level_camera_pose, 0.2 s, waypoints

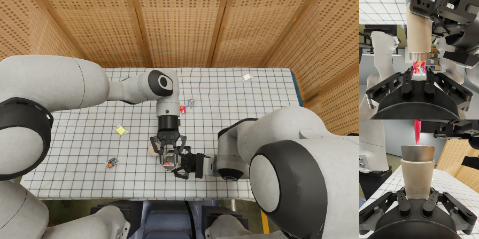R -52 770 109, -96 23 14, 9 -22 97, 60. L -45 633 91, 2 22 -97, 100 0 2, 36. Camera 854, -1 93 36, 100 1 0
R487693277404523514509478597060 L489658273502522403600500502036

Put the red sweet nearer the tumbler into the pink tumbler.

R487693277404523514509478597020 L489661273502522402600500502000
